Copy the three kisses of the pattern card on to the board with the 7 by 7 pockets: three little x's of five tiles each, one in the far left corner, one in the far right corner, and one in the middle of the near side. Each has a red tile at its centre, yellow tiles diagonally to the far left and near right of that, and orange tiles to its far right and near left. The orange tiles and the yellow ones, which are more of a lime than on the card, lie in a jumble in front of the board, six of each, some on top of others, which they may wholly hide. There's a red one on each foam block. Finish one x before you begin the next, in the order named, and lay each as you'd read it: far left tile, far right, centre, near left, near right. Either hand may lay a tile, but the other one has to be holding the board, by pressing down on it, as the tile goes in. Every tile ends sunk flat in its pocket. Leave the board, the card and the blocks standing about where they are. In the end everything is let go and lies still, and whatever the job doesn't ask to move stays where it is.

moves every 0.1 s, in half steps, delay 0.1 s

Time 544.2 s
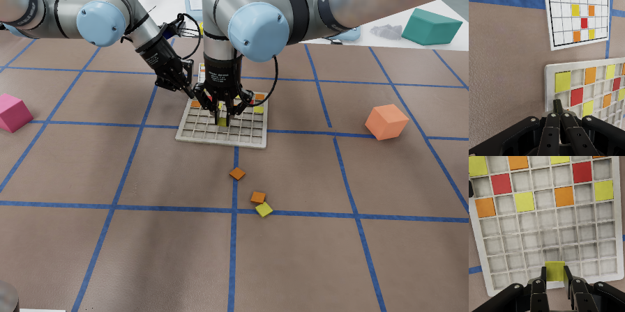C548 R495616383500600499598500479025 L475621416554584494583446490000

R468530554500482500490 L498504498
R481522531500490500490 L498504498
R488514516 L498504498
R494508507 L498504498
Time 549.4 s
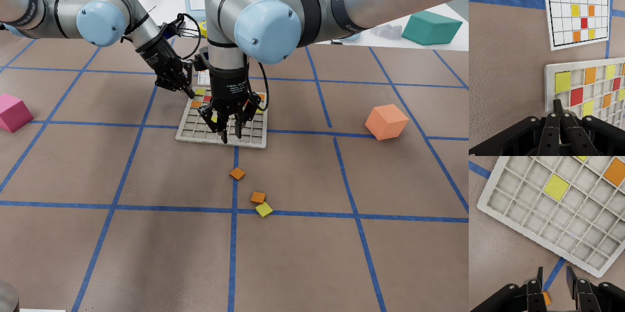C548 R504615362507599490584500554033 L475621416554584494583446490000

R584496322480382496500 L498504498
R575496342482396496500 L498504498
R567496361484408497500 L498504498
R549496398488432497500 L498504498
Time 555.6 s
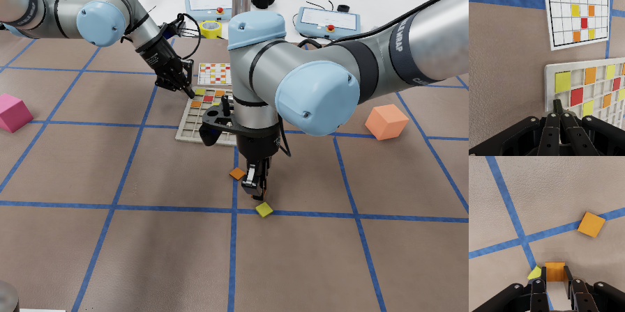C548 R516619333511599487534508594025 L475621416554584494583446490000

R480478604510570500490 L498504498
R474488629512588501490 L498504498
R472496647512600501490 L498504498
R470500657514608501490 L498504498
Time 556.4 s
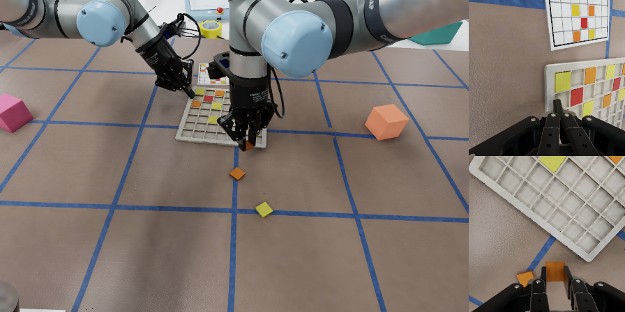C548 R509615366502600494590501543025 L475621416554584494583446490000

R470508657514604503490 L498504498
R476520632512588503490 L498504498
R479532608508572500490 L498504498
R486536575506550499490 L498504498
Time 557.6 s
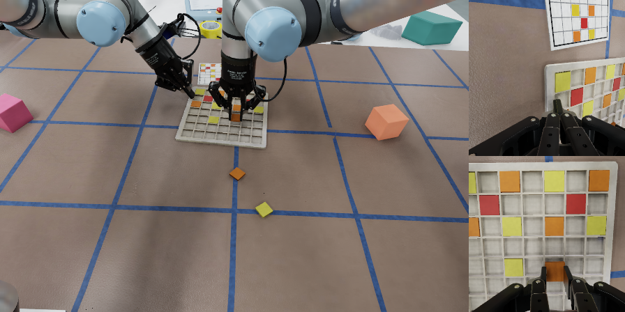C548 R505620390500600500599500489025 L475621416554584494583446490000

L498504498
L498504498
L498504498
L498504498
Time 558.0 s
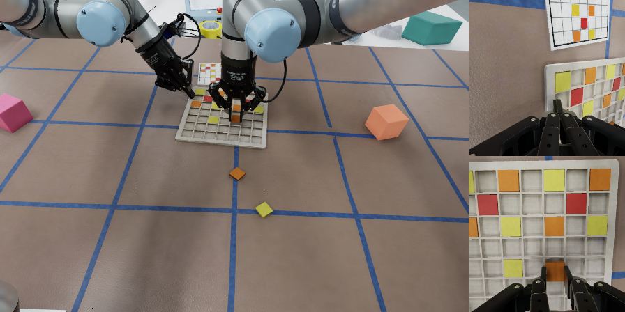C548 R505620390500600500599500489025 L475621416554584494583446490000

L498504498
L498504498
R500502500 L498504498
R500506500 L498504498
R500508500 L498504498
R500510500 L498504498
R500512500 L498504498
R502510500 L498504498
R502508498 L498504498
R502506498 L498504498
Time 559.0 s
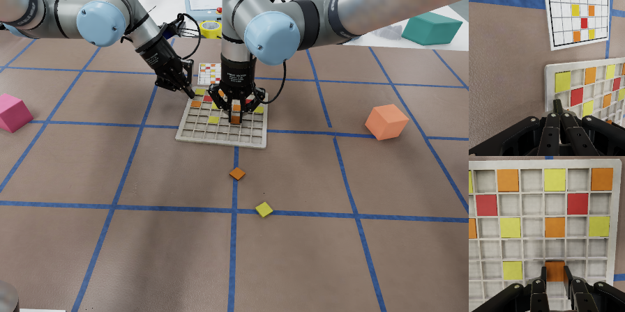C548 R505621390500600500599500489025 L475621416554584494583446490000

R500504498 L498504498
L498504498
L498504498
L498504498
L498504498
L498504498
L498504498
L498504498
R500500500500500500514 L498504498
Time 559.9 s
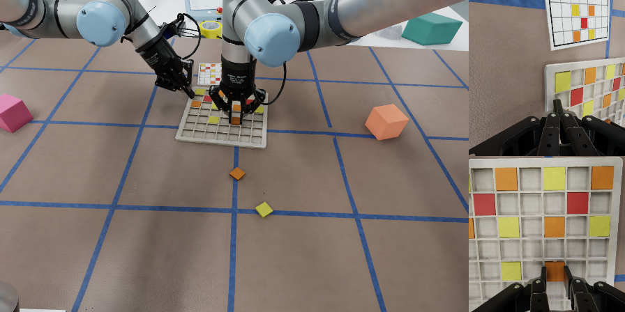C548 R505622390500600500599500489025 L475621416554584494583446490000

R500500500500500500508 L498504498
R500500500500500500509 L498504498
R500500500500500500509 L498504498
L498504498
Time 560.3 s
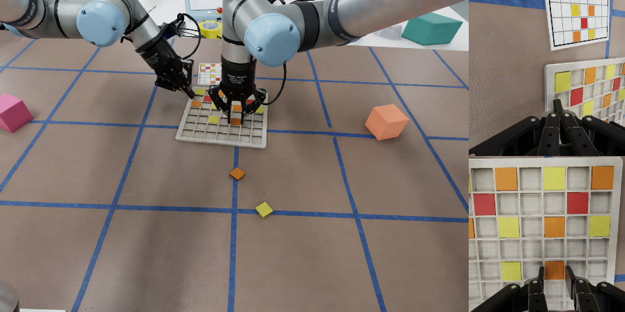C548 R505622390500600500599500489032 L475621416554584494583446490000

L498504498
L498504498
L498504498
L498504498
L498504498
L498504498
L498504498
R500496500 L498504498
R500494500 L498504498
R509474498 L498504498
R518456494 L498504498
R552426485502494500500 L498504498
R586404473502492500500 L498504498
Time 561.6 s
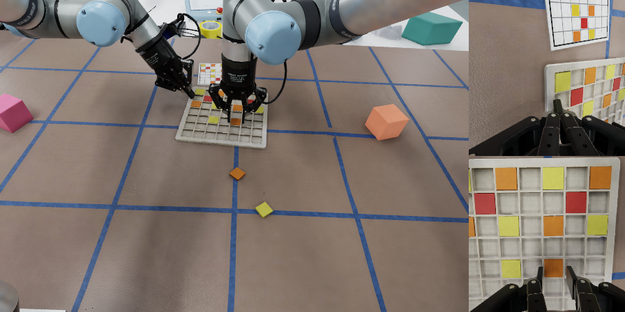C548 R505620390500600500599500489033 L475621416554584494583446490000

R629392460502486500500 L498504498
R663388447500484500500 L498504498
R687406438500482500500 L498506498
R703424433500480500500 L498506498
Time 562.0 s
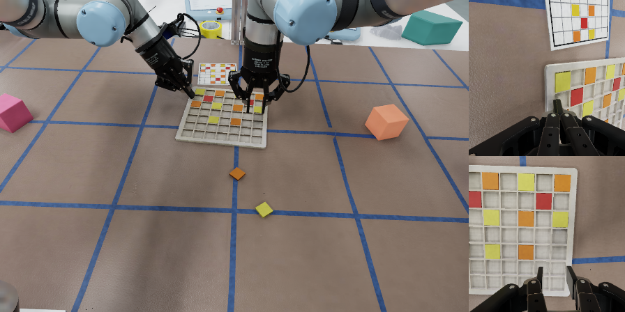C548 R519609386500600500600500494033 L475621416554584494583446490000

R710448429500480500500 L498506498
R714468428500478500500 L498506498
R715482426500478500500 L498506498
R716490428500478500500 L498506498
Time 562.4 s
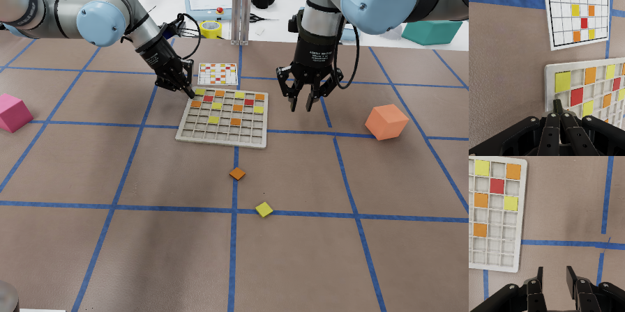C548 R544601378500600500600500502033 L475621416554584494583446490000

R714494428500478500500 L498506498
R714496428502478500500 L498506498
R715496426502478500500 L498504498
R717496426502478500500 L498504498
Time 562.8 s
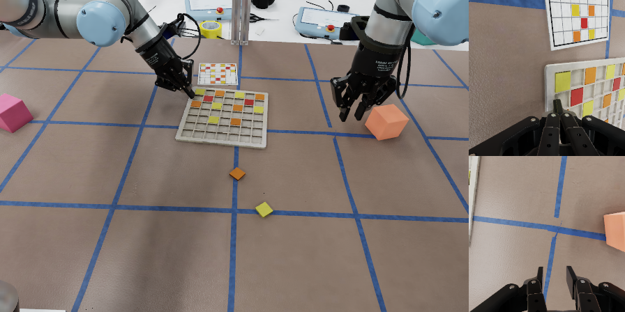C548 R570601369500600500599500511033 L475621416554584494583446490000

R717496426500478500500 L498504498
R717498426500478500500 L498504498
R717498426500478500500 L498504498
R715498426500478500500 L498504498
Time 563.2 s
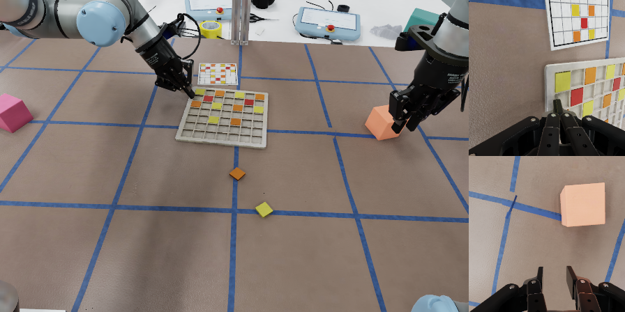C548 R596601361500600500598500521033 L475621416554584494583446490000

R715498426500478500500 L498504498
R715498426500480500500 L498504498
R712498427500480500500 L498504498
R710498427500480500500 L498504498
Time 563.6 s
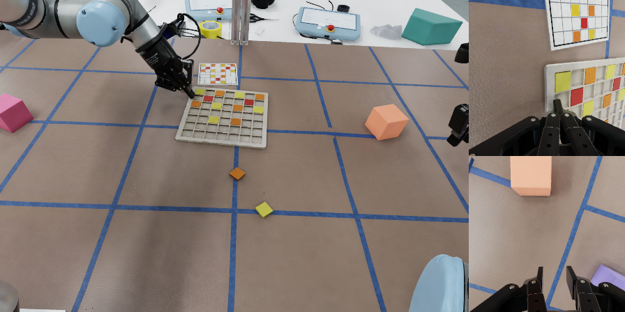C548 R622601352500600500596500529033 L475621416554584494583446490000

R688498434500482500500 L498504498
R666498444500484500500 L498504498
R623498459502488500500 L498504498
R586498472502492500500 L498504498
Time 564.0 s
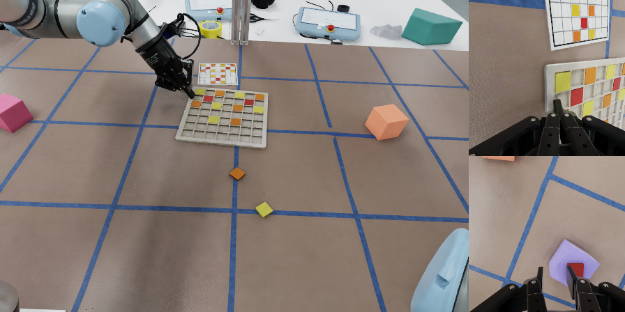C548 R645601344500600500593500537033 L475621416554584494583446490000

R553498483 L498504498
R531498490 L498504498
R515496495 L498504498
R509496498 L498504498
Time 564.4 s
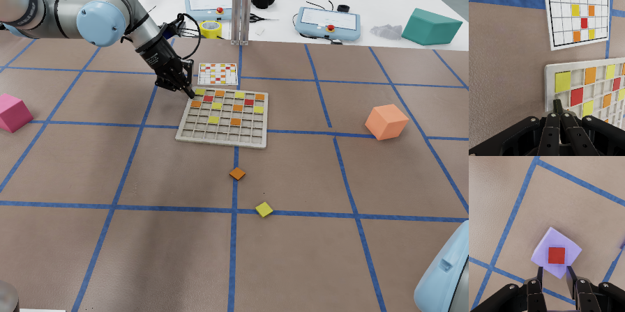C548 R652601342499600500592501539033 L475621416554584494583446490000

R504496501 L498504498
L498504498
L498504498
L498504498
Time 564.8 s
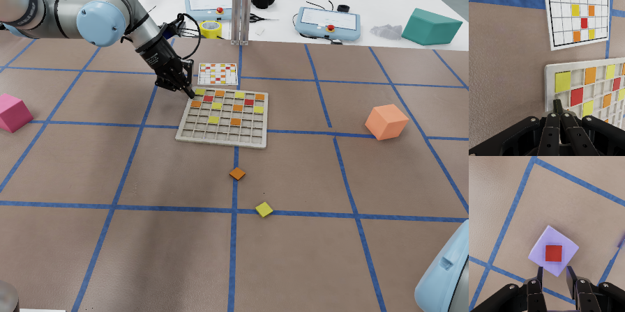C548 R653600341500600500592500539033 L475621416554584494583446490000

L498504498
L498504498
R494514507498502500500 L498504498
R493526515498506500500 L498504498
R492538519498508500500 L498504498
R493548521500508500500 L498504498
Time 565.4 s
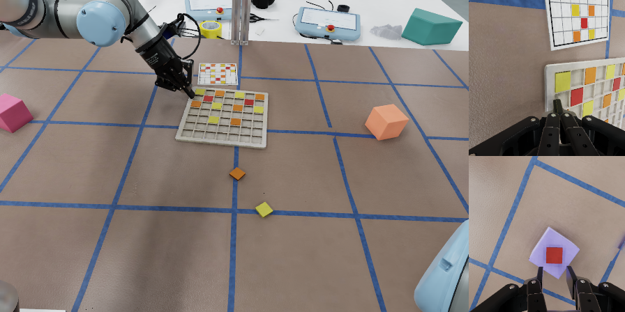C548 R653601342500600500592500538033 L475621416554584494583446490000

R495546515500506500500 L498504498
R496542509 L498504498
R497536503 L498504498
R498528502 L498504498
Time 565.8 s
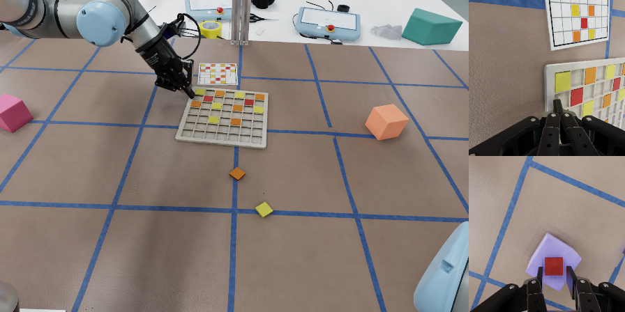C548 R652606345500600500593500536033 L475621416554584494583446490000

R498522500 L498504498
R498516498 L498504498
R498512498 L498504498
R498510498 L498504498
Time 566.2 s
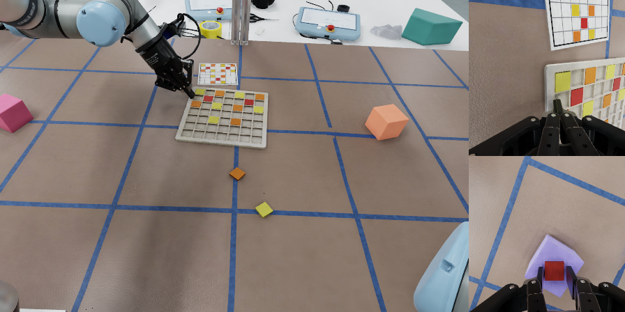C548 R652608345500600500594500535033 L475621416554584494583446490000

R500508498 L498504498
R500506498 L498504498
R500504498 L498504498
L498504498
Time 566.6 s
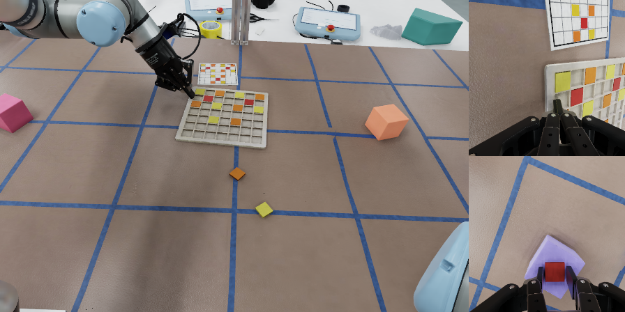C548 R652609345500600500594500535033 L475621416554584494583446490000

L498504498
L498504498
L498504498
L498504498
R500500500500500500467 L498504498
R500500500500500500467 L498504498
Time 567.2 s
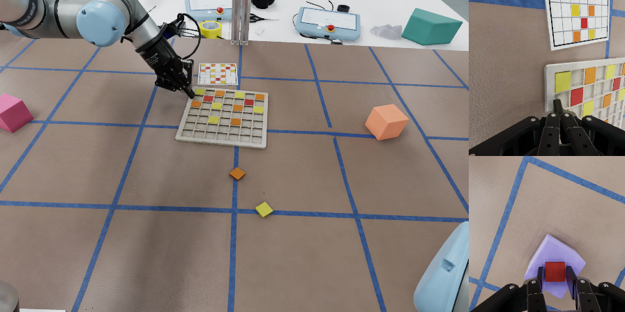C548 R652609344500600500593500536033 L475621416554584494583446490000

R500500500500500500467 L498504498
L498504498
R500500500500500500475 L498504498
R500500500500500500475 L498504498
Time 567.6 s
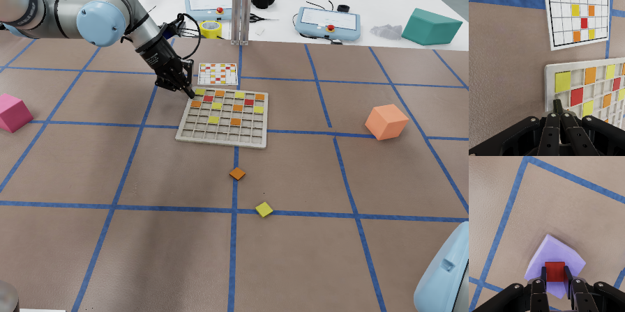C548 R652609344500600500593500536025 L475621416554584494583446490000

R500500500500500500475 L498504498
R500500500 L498504498
L498504498
L498504498
L498504498
L498504498
L498504498
R500494500 L498504498
R500490500 L498504498
R493476503 L498504498
R491460504 L498504498
R465462511500504498490 L498504498
R439466517500506498490 L498504498
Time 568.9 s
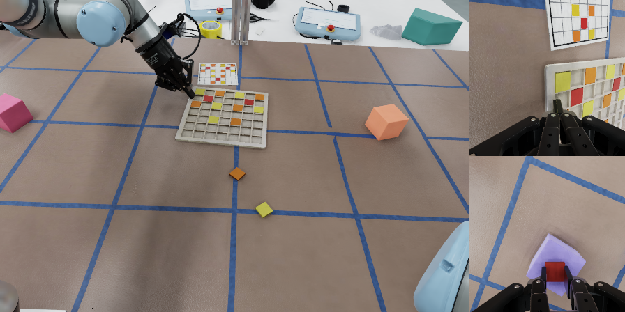C548 R651607344499600500594501535025 L475621416554584494583446490000

R394476528500510498490 L498504498
R357486537500514500490 L498504498
R325492544500516500490 L498504498
R304496548500518500490 L498504498
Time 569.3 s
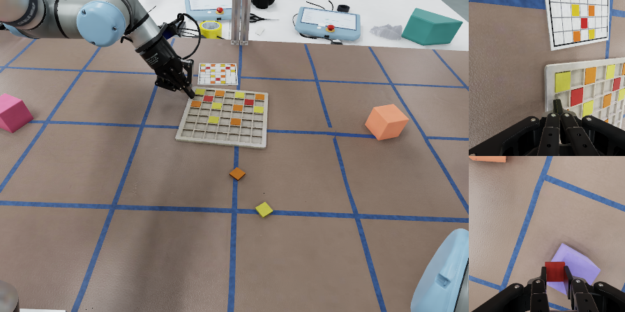C548 R641604348500600500595500532025 L475621416554584494583446490000

R292498551500518500490 L498504498
R286498552500518500490 L498504498
R284498554500518500490 L498504498
R282498553500518500490 L498504498
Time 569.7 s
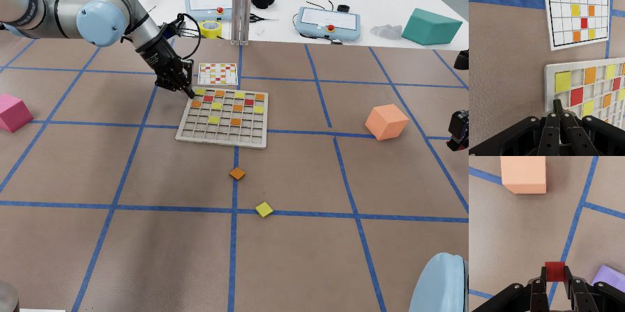C548 R617604354500600500597500525025 L475621416554584494583446490000

R282498553500520500490 L498504498
R279498555500520500490 L498504498
R279498555500520500490 L498504498
R279500555500520500490 L498504498
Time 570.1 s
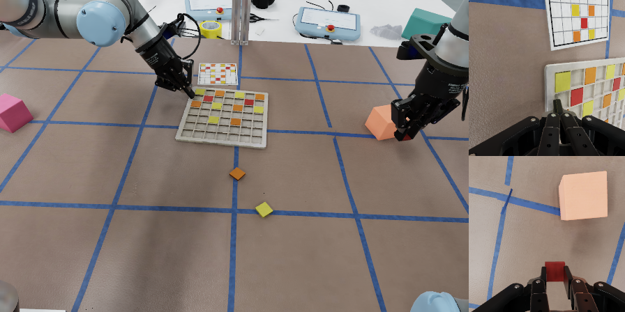C548 R587604361500600500599501516025 L475621416554584494583446490000

R280500553500518500490 L498504498
R280500553500518500490 L498504498
R280500553500518500490 L498504498
R280500553500518500490 L498504498
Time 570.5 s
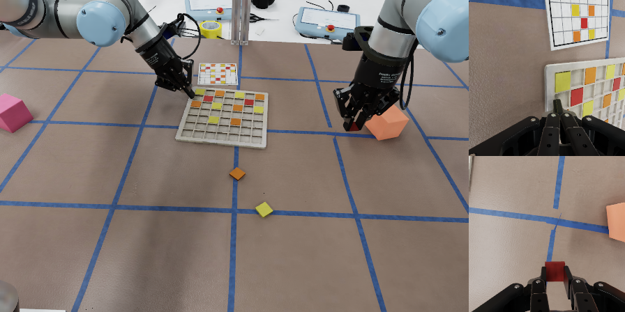C548 R561604368499600500600501508025 L475621416554584494583446490000

R278500554500520498490 L498504498
R278502554500520498490 L498504498
R278518554500520498490 L498504498
R278532554500520500490 L498504498
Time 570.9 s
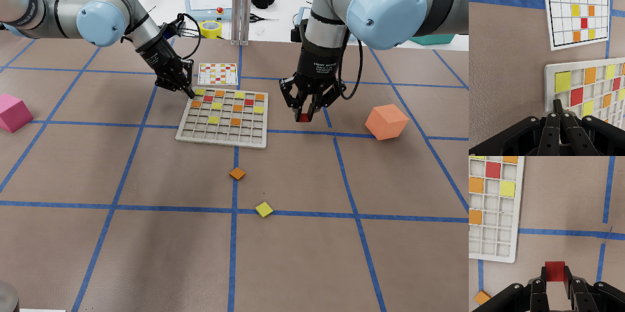C548 R538604374500600500600500501025 L475621416554584494583446490000

R284558552500518500490 L498504498
R291578549500518500490 L498504498
R323584542500514500490 L498504498
R351586535500512500490 L498504498
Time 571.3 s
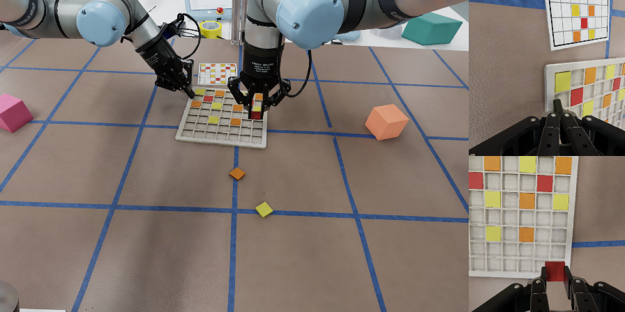C548 R513610380500600499600500493025 L475621416554584494583446490000

R396568525502508500490 L498504498
R431552516 L498504498
R461532510 L498504498
R478518506 L498504498
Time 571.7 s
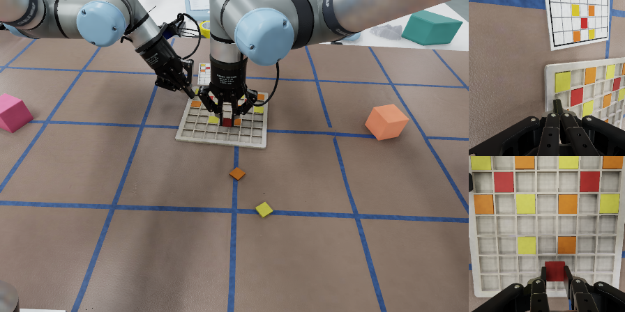C548 R499618383500600500599500489025 L475621416554584494583446490000

R489508504 L498504498
R493504503 L498504498
L498504498
L498504498
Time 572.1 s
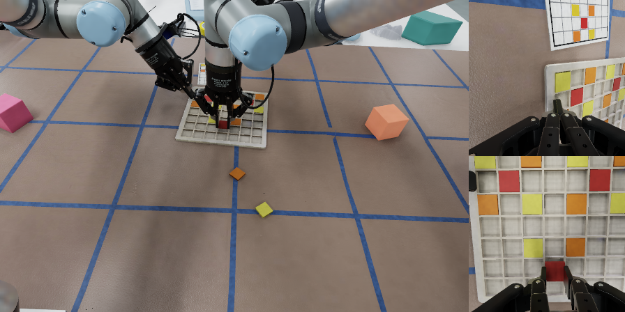C548 R497620384500600500599500489025 L475621416554584494583446490000

L498504498
L498504498
L498504498
R504502499 L498504498
R505506497 L498506498
R505510497 L498506498
R505512497 L498506498
R505512497 L498506498
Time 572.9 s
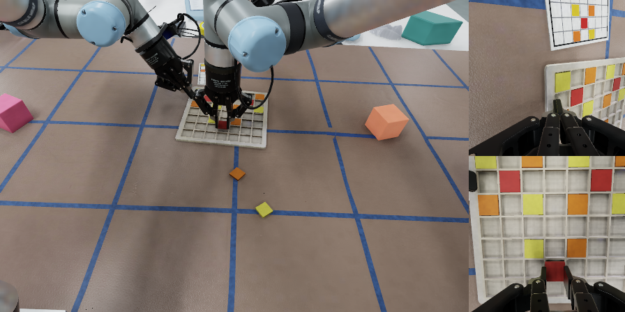C548 R496621384500600500599500489025 L475621416554584494583446490000

R502512498 L498506498
R502510498 L498506498
R502508498 L498506498
R502506498 L498506498
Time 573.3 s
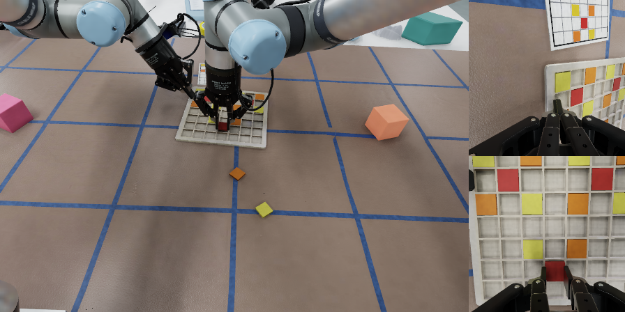C548 R497622384500600501599500489025 L475621416554584494583446490000

R502504498 L498504498
L498504498
L498504498
L498504498
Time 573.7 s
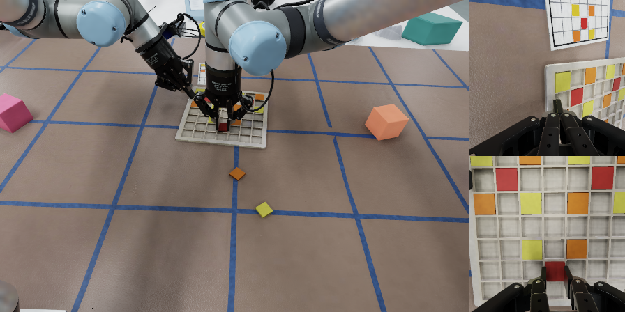C548 R497622384500600500599500489025 L475621416554584494583446490000

L498504498
L498504498
L498504498
R498500500 L498504498
L498504498
L498504498
L498504498
L498504498
L498504498
L498504498
L498504498
L498504498
R500498502500500500514 L498504498
R500498502500500500508 L498504498
R500498502500500500508 L498504498
R500500500500500500508 L498504498
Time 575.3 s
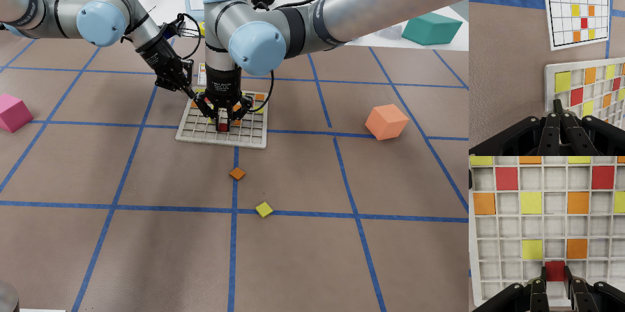C548 R497622384500600500599500489027 L475621416554584494583446490000

L498504498
L498504498
L498504498
L498504498
L498504498
L498504498
L498504498
L498504498
R500496500 L498504498
R500492500 L498504498
R501476494500504500500 L498504498
R503462488500506500500 L498504498
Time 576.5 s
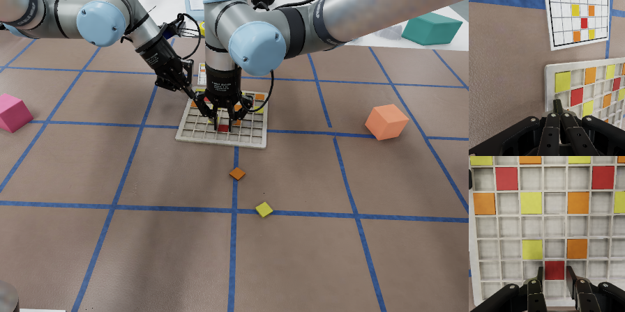C548 R497622383500600500599500489032 L475621416554584494583446490000

R506454462500520500500 L498504498
R510452435500530500500 L498504498
R517462395500550500500 L498504498
R522474361500564500500 L498504498
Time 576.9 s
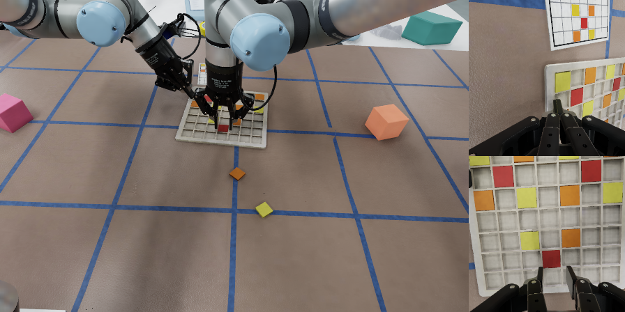C548 R497618379500600500598500482032 L475621416554584494583446490000

R526482340500576500500 L498504498
R527490326500582500500 L498504498
R526494342500574500500 L498504498
R522496360500566500500 L498504498
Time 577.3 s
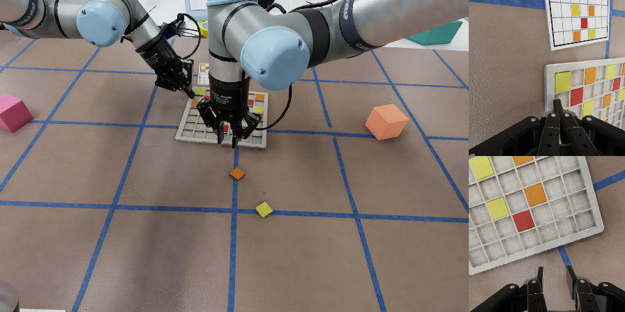C548 R500616359500600500587500451032 L475621416554584494583446490000

R518496398500548500500 L498504498
R511498429500534500500 L498504498
R507498459502520500500 L498504498
R505498478502510500500 L498504498
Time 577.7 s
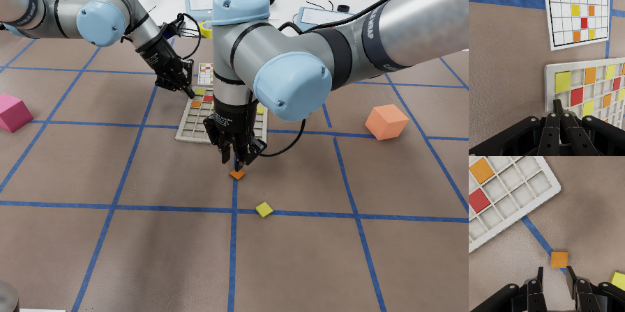C548 R502616348500600499577500436032 L475621416554584494583446490000

R502498490 L498504498
R501496496 L498504498
R500496500 L498504498
R500496500 L498504498
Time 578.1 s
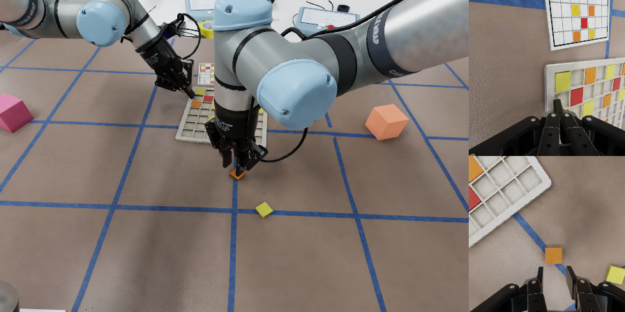C548 R503616345500600500575500433032 L475621416554584494583446490000

R500496502 L498504498
L498504498
L498504498
L498504498
L498504498
L498504498
R505510505 L498504498
R510520510 L498504498
R512532513 L498504498
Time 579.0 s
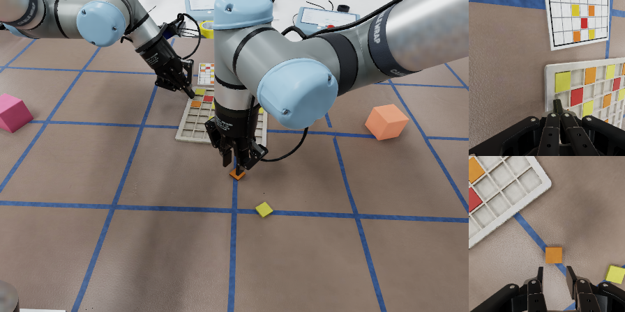C548 R503616346500600500575500433032 L475621416554584494583446490000

R515540516 L498504498
R512542511 L498504498
R509540506 L498504498
R505534503 L498504498
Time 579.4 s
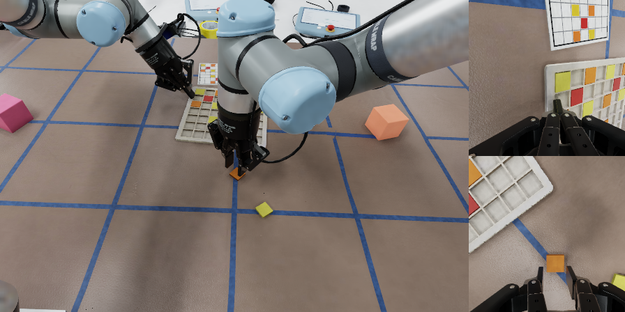C548 R504620348500600501575501433032 L475621416554584494583446490000

R504528501 L498504498
R502522498 L498504498
R502516498 L498504498
R502512498 L498504498
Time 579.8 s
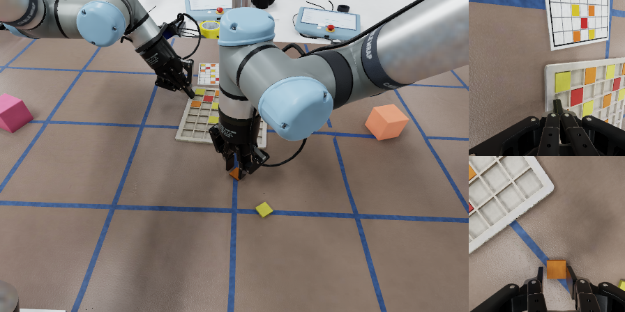C548 R504622348500600501575501433032 L475621416554584494583446490000

R502510498 L498504498
R502508498 L498504498
R502506498 L498504498
R500504498 L498504498
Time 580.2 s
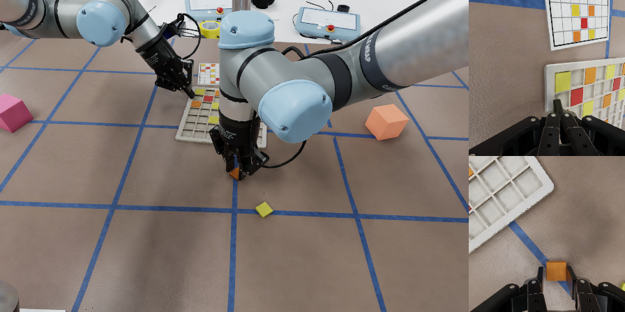C548 R504623348500600500575501433032 L475621416554584494583446490000

L498504498
L498504498
L498504498
L498504498
L498504498
R500498500500500500467 L498504498
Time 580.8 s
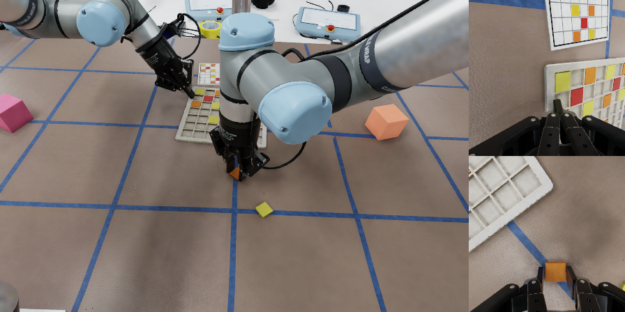C548 R505624348500600500575500433032 L475621416554584494583446490000

R500498500500502500467 L498504498
R500498500500500500467 L498504498
L498504498
R500498500500500500476 L498504498
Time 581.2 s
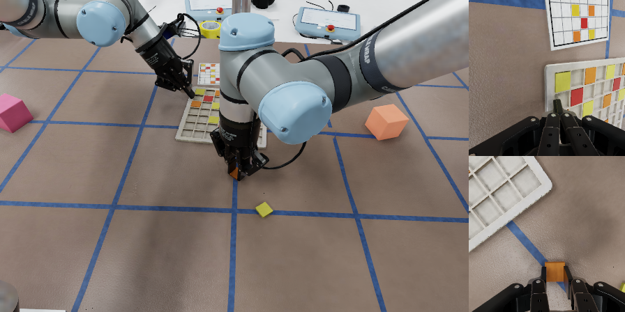C548 R505624348500600500574500433024 L475621416554584494583446490000

R500498500500500500476 L498504498
R500498500500500500476 L498504498
L498504498
L498504498
L498504498
L498504498
L498504498
L498504498
R500496502 L498504498
R500492500 L498504498
R499476504 L498504498
R497462505500496500490 L498504498
R486454528500484500490 L498504498
R474450545500472500490 L498504498
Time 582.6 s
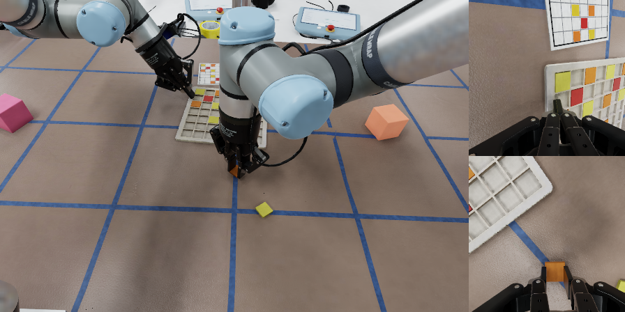C548 R504621348500600500575500434025 L475621416554584494583446490000

R456460582500450500490 L498506498
R439470612500432500490 L498506498
R429488630500420500490 L498506498
R422500643500414500490 L498506498
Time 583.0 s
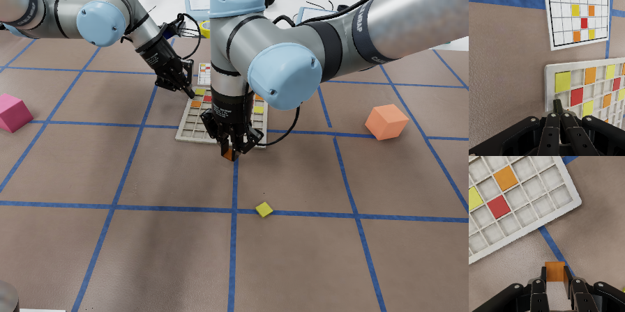C548 R500616357500600500585500448025 L475621416554584494583446490000

R429516628500422500490 L498506498
R439532610500432500490 L498504498
R457536577500452500490 L498506498
R473534549498468500490 L498506498
